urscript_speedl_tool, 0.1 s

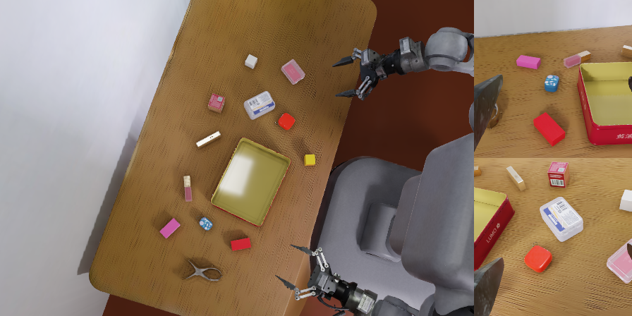R 281 1224 428, -80 60 -7, -4 6 100, 88. L 128 1224 -73, -86 26 45, 47 2 89, 88. Camera 1448, 0 99 17, 100 0 0

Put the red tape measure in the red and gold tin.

speedl(in_tool([0.006, -0.015, 0.139, 0.76, -0.24, 0.02]), a=5) # right
rq_move(0) # right
speedl(in_tool([0.000, 0.000, 0.000, 0.00, 0.00, 0.00]), a=5) # left
rq_move(0) # left
